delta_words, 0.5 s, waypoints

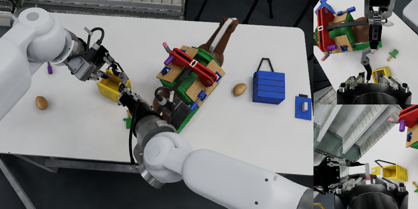R -91 748 333, -40 53 75, 62 75 -20, 10. L -121 779 387, 35 92 19, -65 38 -66, 25. Camera 1081, 0 94 35, 100 0 0

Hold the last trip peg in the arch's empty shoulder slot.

R left 1 up 1 tipaway 0 close 10 L left 16 up 39 near 9 open 2
